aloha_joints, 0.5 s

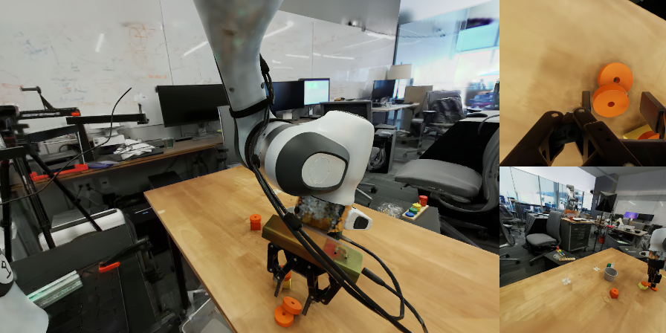R joints -28 34 10 -128 -11 145 -35, 427 -128 31, -28 8 -96, -40 89 19, 54. Camera 205 -357 403, 51 80 -31, 83 -55 -6
[-0.489, 0.596, 0.170, -2.241, -0.196, 2.533, -0.604, 0.61]

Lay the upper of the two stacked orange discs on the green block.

[-0.489, 0.609, 0.167, -2.248, -0.208, 2.570, -0.605, 0.61]
